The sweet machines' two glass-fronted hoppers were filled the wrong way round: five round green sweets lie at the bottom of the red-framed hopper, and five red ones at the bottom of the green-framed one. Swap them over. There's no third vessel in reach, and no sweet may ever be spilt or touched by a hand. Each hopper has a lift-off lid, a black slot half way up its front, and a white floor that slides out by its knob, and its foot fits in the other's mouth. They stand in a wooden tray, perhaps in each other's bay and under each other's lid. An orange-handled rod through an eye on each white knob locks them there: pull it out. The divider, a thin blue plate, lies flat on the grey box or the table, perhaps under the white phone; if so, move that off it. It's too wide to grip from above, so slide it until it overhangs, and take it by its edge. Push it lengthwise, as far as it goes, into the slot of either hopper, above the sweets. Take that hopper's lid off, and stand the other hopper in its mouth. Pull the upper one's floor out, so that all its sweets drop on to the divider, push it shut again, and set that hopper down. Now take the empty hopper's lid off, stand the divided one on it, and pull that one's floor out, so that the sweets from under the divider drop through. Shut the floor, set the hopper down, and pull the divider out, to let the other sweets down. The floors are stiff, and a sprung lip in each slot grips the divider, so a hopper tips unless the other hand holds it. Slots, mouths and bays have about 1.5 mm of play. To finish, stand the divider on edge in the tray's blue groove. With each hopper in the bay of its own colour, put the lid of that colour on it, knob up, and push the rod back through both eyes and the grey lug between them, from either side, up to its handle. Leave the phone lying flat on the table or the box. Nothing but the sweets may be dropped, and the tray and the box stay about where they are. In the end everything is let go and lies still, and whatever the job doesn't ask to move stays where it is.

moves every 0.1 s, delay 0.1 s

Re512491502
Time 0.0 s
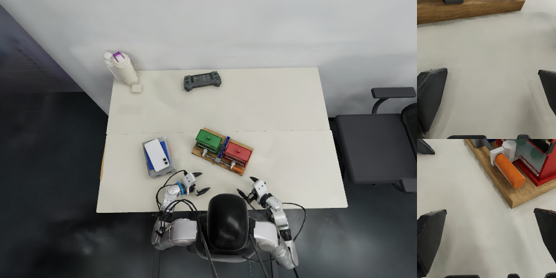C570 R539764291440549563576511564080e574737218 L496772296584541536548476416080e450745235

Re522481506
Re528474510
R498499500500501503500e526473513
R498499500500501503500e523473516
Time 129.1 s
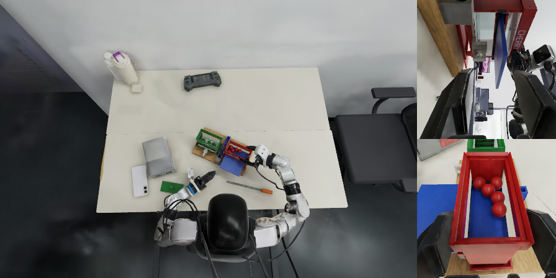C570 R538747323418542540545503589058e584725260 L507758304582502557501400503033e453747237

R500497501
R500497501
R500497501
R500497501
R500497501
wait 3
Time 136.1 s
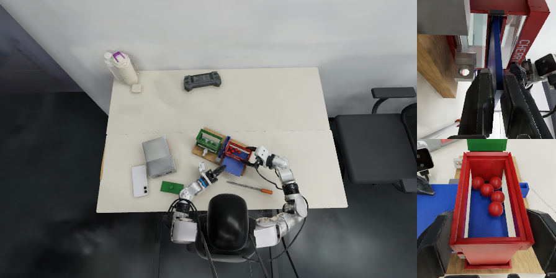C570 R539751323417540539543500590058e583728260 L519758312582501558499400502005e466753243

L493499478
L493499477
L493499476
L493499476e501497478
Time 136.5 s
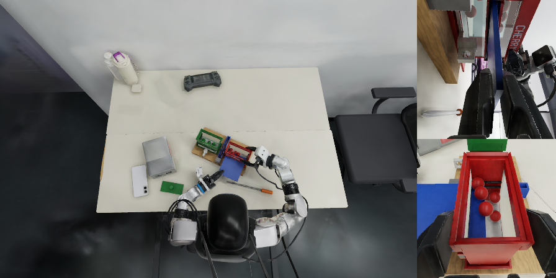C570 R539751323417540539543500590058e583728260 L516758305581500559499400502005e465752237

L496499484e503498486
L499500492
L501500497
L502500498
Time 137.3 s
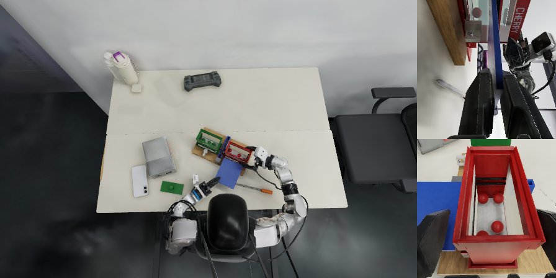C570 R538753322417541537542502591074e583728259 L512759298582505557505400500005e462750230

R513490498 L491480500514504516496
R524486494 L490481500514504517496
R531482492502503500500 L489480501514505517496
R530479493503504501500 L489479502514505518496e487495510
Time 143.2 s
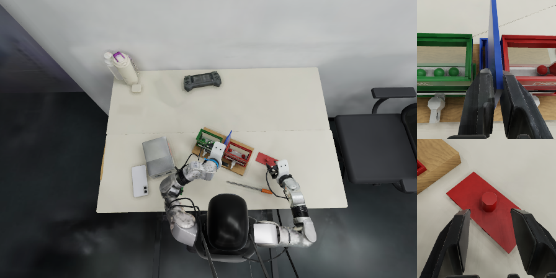C570 R574768317473558577595501533035e588727238 L515743328535563569590498456005e459728281

L498496503
L499497502
L500497501
L500496501
L500496503
L500495504502499499496
L501497504
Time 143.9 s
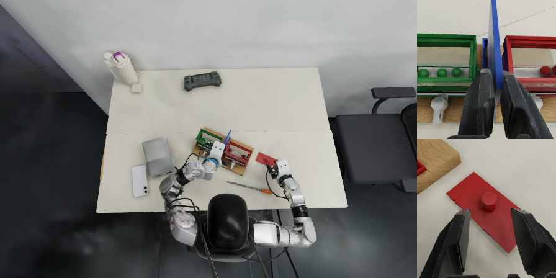C570 R574768317473558577595501533035e588727238 L514743328534563570591499458005e459728281

L501498504
L502501504
L502503503e506507499
L503503504e508508499
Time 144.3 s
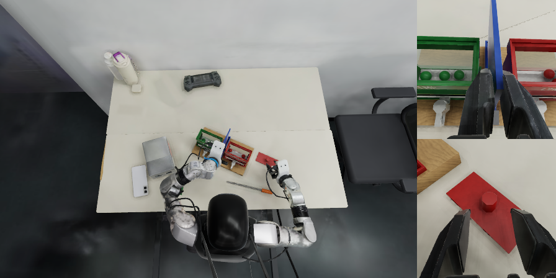C570 R574768317473558577595501533035e588727238 L514743329533562571591499458005e460729281

L502501506
L501501506503499499496
L500503503504499498496
L500503500506500497496
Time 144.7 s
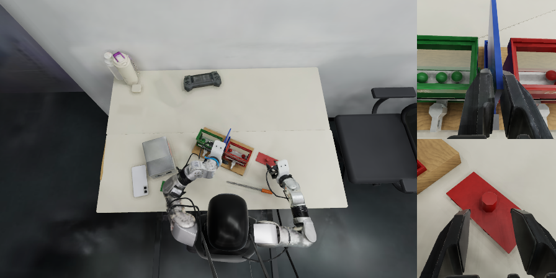C570 R574768317473558577595501533035e588727238 L515745331533562571591499459005e461731280

L501501498507501497496
L500499498506500498496
L500499498506500498496
L500501498506500498496
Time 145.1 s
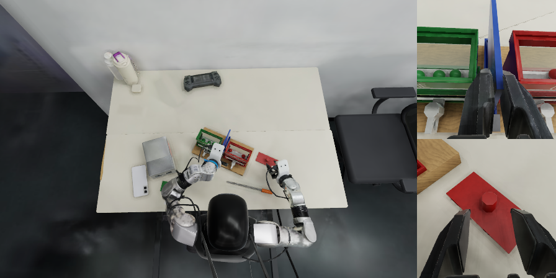C570 R574768317473558577595501533035e588727238 L515748330535557574591498459005e460734277

L500500499505500498496
L501501498504501498496
L501502498504501498496
L501502498504501499496
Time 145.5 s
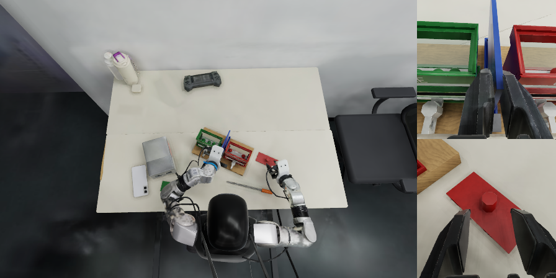C570 R574768317473558577595501533035e588727238 L514750329536554576591498459005e459736275

L500502498504500499496
L500502498504500498496
L501502498504501498496
hold
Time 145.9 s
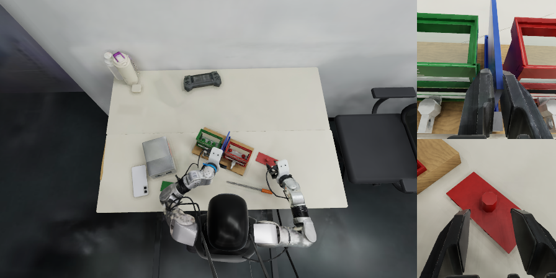C570 R574768317473558577595501533035e588727238 L514751329537551578591498458005e458738273

L501498499
L501497499
L501497499
L501498499
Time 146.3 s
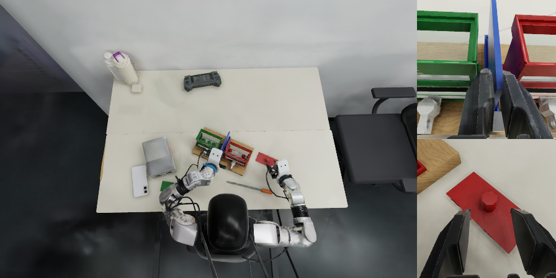C570 R574768317473558577595501533035e588728238 L514752328537550578591499458005e457738272

L501497499
L501497499
L501497499
L501497499
L501497499
L501497499
L501498499
L501497499
L502497499
L502498499
L502498499
L502498500
L502497500
L501498500
L501498500
L502497500
L501497500
L501498500
L502498500
L501497500
R498506506 L502498499501500500514
R495512512 L502498499501500500508
R494517515500500501500 L503498499501500499506
R494520513 L503497499
R496517511 L503497499
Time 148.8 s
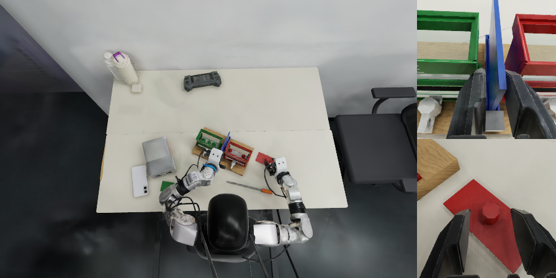C570 R572771321472557578595502532035e586731242 L514752328536550579591499458013e457738272

R496514510 L503498499
R497510505 L498493489
R498506501 L494487480
R499503499499499500464 L491482470500501499508
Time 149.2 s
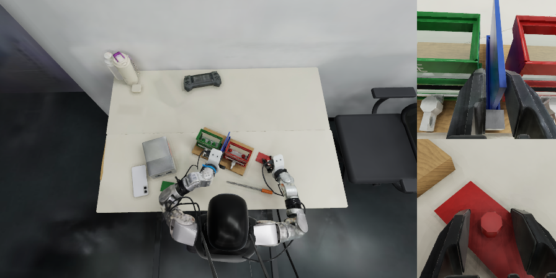C570 R571774325473557577595502532035e584733246 L513751327536549579591499459013e456738271

R498502499499499500464 L489479467500501499508
R498502500499499500479 L493485476500502499505
R498502499499499500485 L484491484499501499506
R498502499499499500485 L472497490499499499505
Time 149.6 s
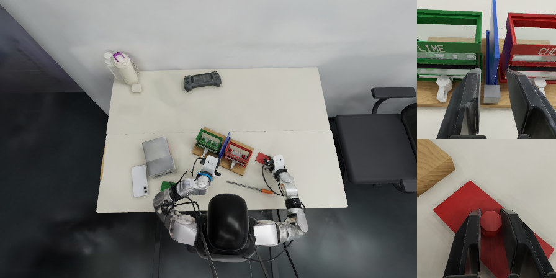C570 R571774325472557577595502532016e584733246 L508745319536549579591499459022e450736267

R498502499499499500485 L464497490499498499500
R499502499 L466495492500498498500
R498502499 L465495493500498498500
R499502499 L464496494500497498500
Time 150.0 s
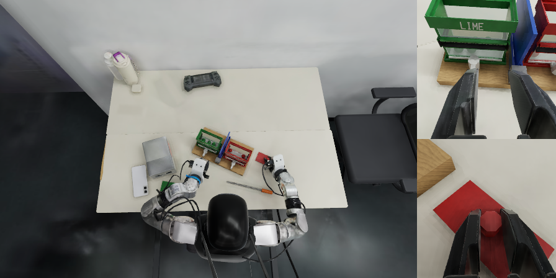C570 R571774325472557577595502532016e584733246 L494746316532552579593500463025e441732258

R499502499 L477494497
R498496499 L477494496502498498506
R498489498 L471497492501497499506
R497483499 L462500489500496501500
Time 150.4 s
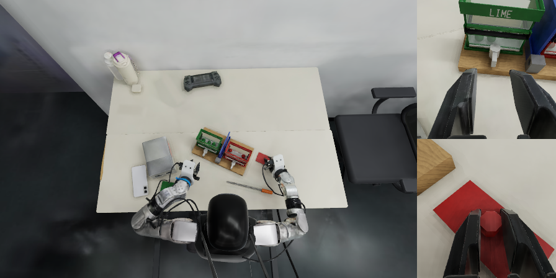C570 R571774324472558577594502533016e584733246 L483747313529554579594498467029e435726248

R497486500 L476493496503498500500
R494482498 L477495493504497500500
R493476495 L474502487502496500500
R491468494 L467506481500495501500
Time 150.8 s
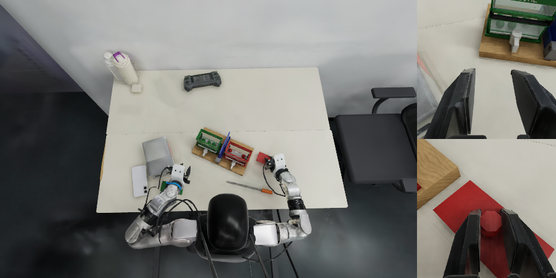C570 R571768323472558576594502533016e586730244 L473749309526555579596497471030e433721236

R492478497 L479499490502497501500
R491476497 L482503487502497501505
R491471496 L483511479501497501505
R489464494 L479518471499496502500
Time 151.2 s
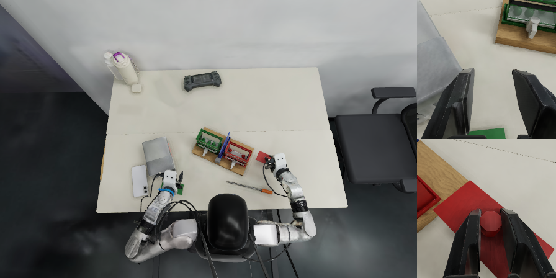C570 R569759322472558577594502533016e589726243 L464751303521555581597497477033e435720225

R491475496 L487509482
R490475496 L490512482500499502500
R489470496 L489519476499497501500
R485463496 L487527468498496500500
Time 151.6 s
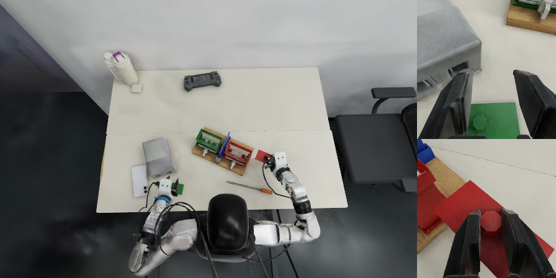C570 R566749321472558577594502533016e590722243 L459756296517555581598498480034e440720215

R489475497 L493518479e510492485
R485478498 L495517481499499501500e508493489
R480476499 L496519479
R474472499 L495522475498498500500
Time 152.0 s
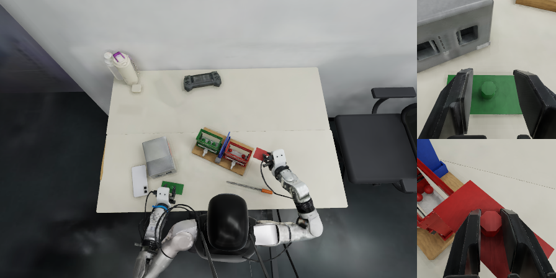C570 R561739321472557577594501533016e591719246 L455762289514555582599499484034e445719209

R468485498 L498516482
R463496498 L500508489
R462502498 L501504493
R462510497 L501504494
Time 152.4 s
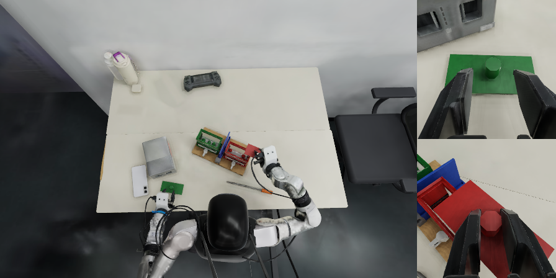C570 R549731321472556578594501534016e589717255 L454766285513556582599499485034e448719206

R463514497 L501504494
R466515497 L501504494
R472514498 L501503495
R478513499 L501503494
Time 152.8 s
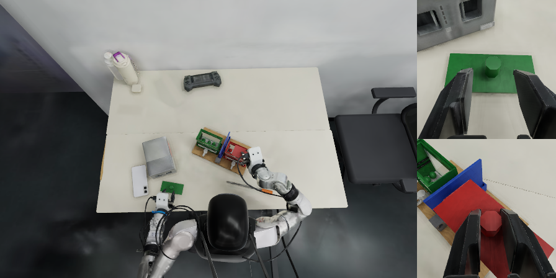C570 R536735321471557577594502534016e585722263 L454766285513556582599499485034e448719206

R483510500 L501503494
R487507501 L501503495
R490504501 L501503494
R494504503 L501503494
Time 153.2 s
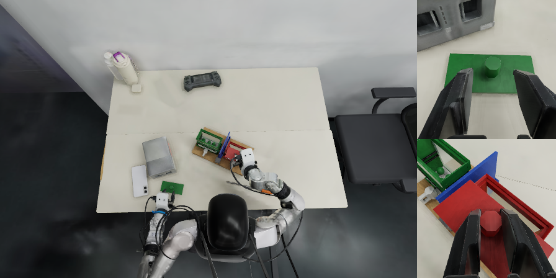C570 R530739320471558576594502534016e581725266 L454766285513556582599499485034e448719206

R498505505 L501503495
R499506507 L501503495
R500507507 L501503494
R499507506 L501503494
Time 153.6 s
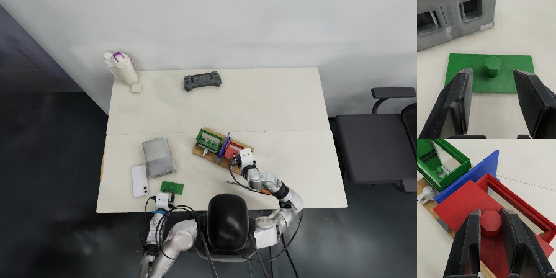C570 R530741321472558576594502534016e580727266 L454766285513556582599499485034e448719206

R499506505e495508500 L501503495
R499503503e495507500 L501503495
R500500503 L501503494
R500498503 L501503494
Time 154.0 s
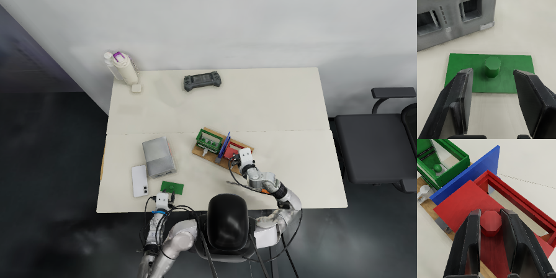C570 R530743322472558576594502534016e579729265 L454766285513556582599499485034e448719206

R499499502 L501503495
R498498502 L501503495
R498498502 L501503494
R498498502 L501503495
R498498502 L501503495
R498498502 L501503495
R498498501 L501503494
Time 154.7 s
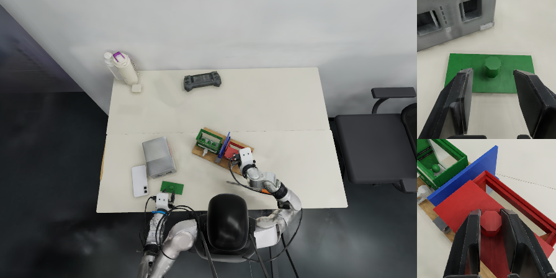C570 R530743322472558576594502533016e579729265 L454766285513556582599499485034e448719206

L501503495
L501502496
L501502496
L501502496
L501502496
L501502496
L501502496
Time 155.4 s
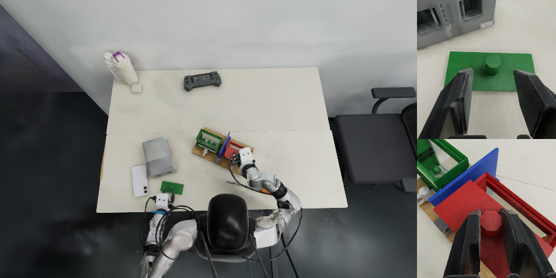C570 R530743323472558576594502533016e579729266 L454767284513556582599499485034e448719206

L501501498
hold
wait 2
R503502507501501499490 L501506506499500500500
R507503514 L502510513498500500500
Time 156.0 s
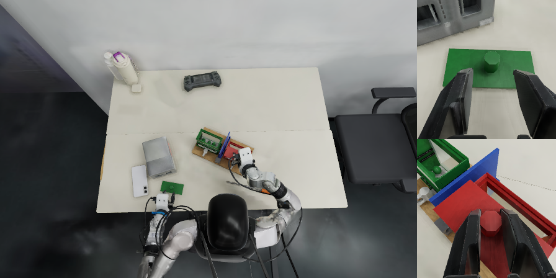C570 R529743323472558577594501534016e579729266 L454767284514557581599498485034e448719206

R509504516502501499490 L502514516497500500500
R509505514 L501516514496500500500
R506505509 L500514512497499500500
R505506506 L500512510
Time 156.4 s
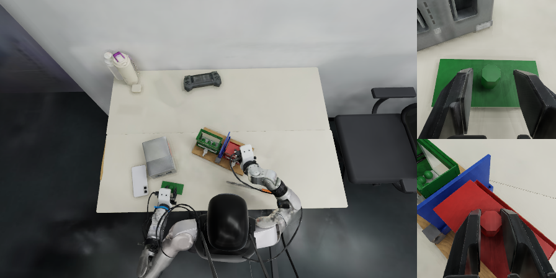C570 R531744327472556578594500534016e579728266 L455771290514558580599498484034e445724210

R503506503 L500508505
R502507501 L500504502
R502508500 L499501501500500501466
R501508500 L499500501500500501466
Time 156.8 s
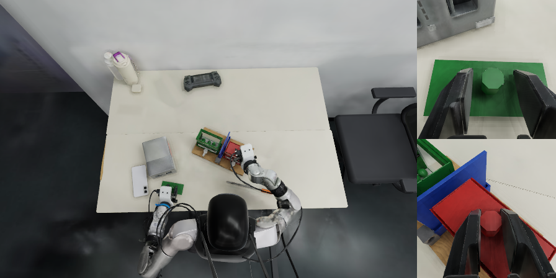C570 R532746328473556578594499533016e579729266 L456773291514559579599498485028e445727213

R501506499 L499500501500501500480
R501505499 L499500502500501500485
R501505498 L499500502500500501485
R501505499 L498500501500500501485
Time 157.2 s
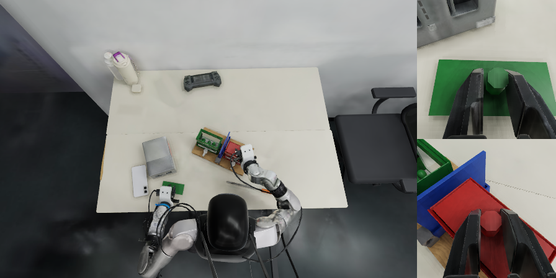C570 R532746328473555579594499533016e579730265 L455773291514559579599498484016e445726213

R501505498 L506490502500501500490
R501505498 L514481503501503500490
R501505498 L526475507503506500490
R501505498 L533476511505508499490
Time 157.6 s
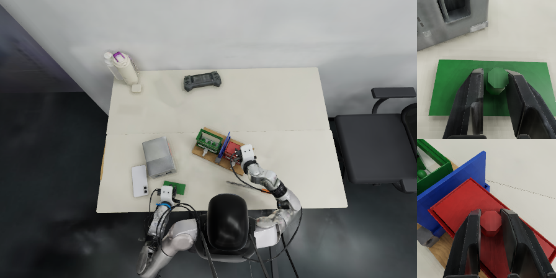C570 R532746328473555579594499533016e579730265 L458770291515560579598498482016e444725213

R501505498 L536480511504508499490
R501505498 L535479514506508498490
R501505498 L533478518507508498490
R501505499 L530478519508508497490
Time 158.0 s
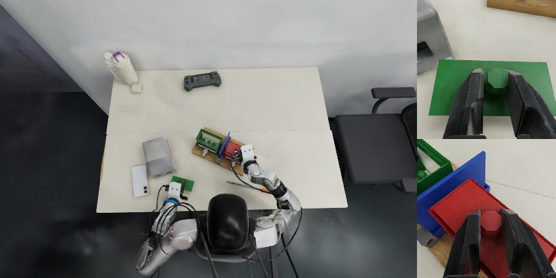C570 R532746328473555579595500533016e579730265 L469763296523554581596498474016e442727217

R501505498 L526477522508507497490
R501505498 L521477525508506497490
R501505498 L519478527508506497490
R501504498 L516480528506505498490e492507537
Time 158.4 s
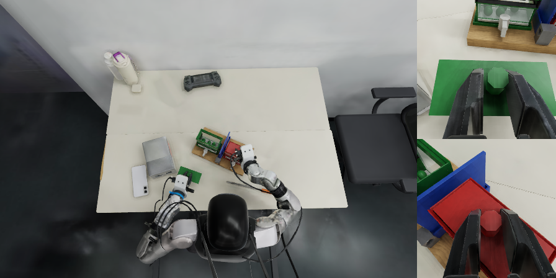C570 R532746328473555579595500533016e579730265 L478754304532544584594498466016e441732226

R501504498 L513482531503504499490e492504541
R501505498 L512483531502503499490
R501505499 L512486531499502499490
R501504499 L512488532497501501490
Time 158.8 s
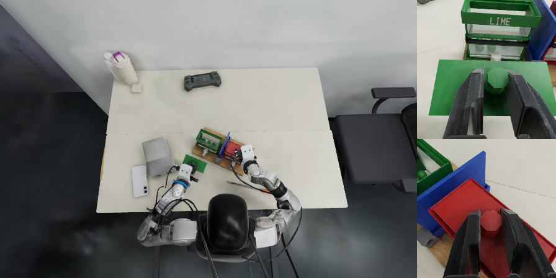C570 R532746328473555579595500533016e579730265 L484747316537538585592498461016e440735241

R501505498 L512488532495501501490
R501505498 L514490531492501503490
R501504498 L515493530489501504490
R501504498 L512496522491501504490
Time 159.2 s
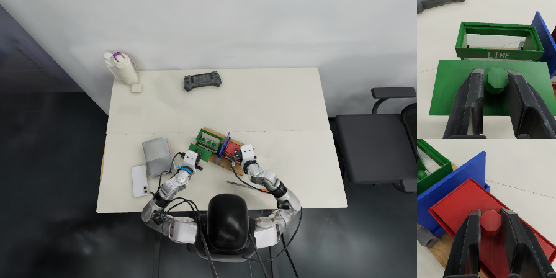C570 R532746328473555579595500533016e579730265 L490741327538542582591498459016e443734258

R501504498 L510499518490500504490
R501504498 L510497517491499504490
R501504499 L512494517491500503490
R501504499 L508496514492500503490
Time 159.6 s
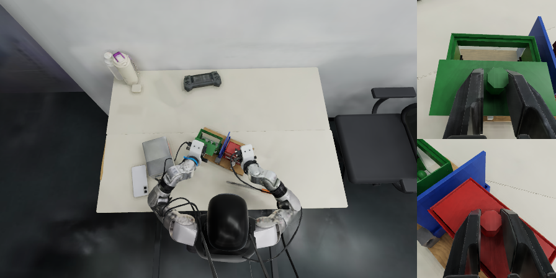C570 R532746328473555579595500533016e579730265 L495741333536554576591498458016e448731270

R501504499 L504496509496500502490
R501504499 L503496509
R501504499 L504495510501499500490
R501504499 L504493512
